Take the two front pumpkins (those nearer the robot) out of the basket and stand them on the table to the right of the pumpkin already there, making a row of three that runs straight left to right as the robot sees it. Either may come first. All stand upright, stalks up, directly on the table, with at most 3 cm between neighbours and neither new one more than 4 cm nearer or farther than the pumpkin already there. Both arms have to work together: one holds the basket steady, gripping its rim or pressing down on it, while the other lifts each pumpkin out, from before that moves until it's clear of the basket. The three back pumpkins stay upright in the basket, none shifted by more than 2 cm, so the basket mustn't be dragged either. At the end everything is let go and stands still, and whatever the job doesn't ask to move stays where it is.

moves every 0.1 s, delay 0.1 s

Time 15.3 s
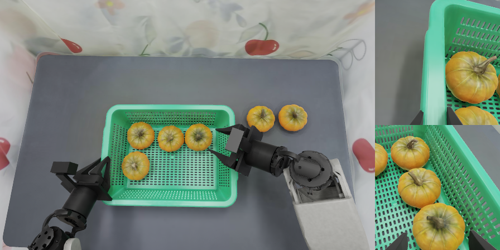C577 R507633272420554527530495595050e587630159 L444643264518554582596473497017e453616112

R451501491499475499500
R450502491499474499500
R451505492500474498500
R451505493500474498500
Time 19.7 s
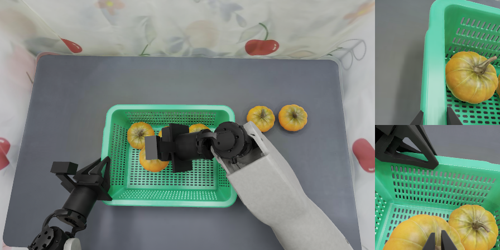C577 R477632265416554499496495600005e583628180 L444643264518554582596473497017e453616112

R540472512504523505496
R554465519507527506496
R559479514505526503496
R559492511504525501496
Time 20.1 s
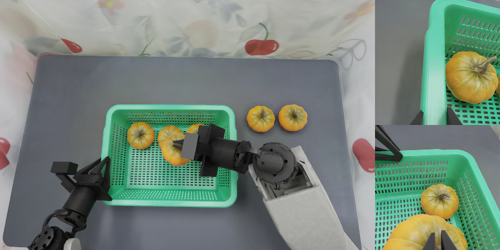C577 R496622272418549530529490595005e587630164 L444643264518554582596473497017e453616112

R558495511504524500496
R558495513504523500496
R559493514504523500496
R559494515504522499496
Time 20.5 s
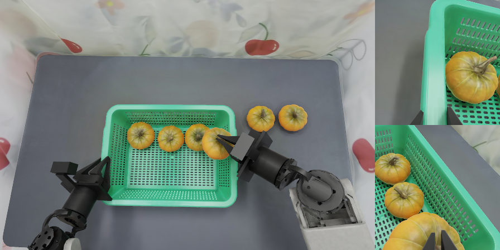C577 R521624275433549556558486580005e589629146 L444643264518554582596473497017e453616112

R559494516504522498496
R559495516504520498496
R558497515504519498496
R558500515503519498496e481498486
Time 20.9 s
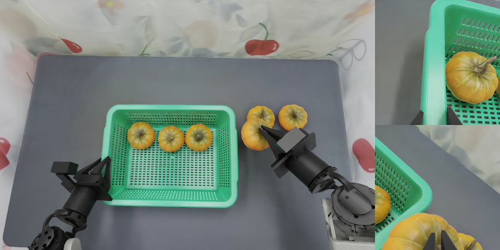C577 R545625281454549574577480560005e585628137 L444643264518554582596473497017e453616112

R559501516503519497496e479499491
R557502516502518497496
R557503516502517497496
R559505517502516497496
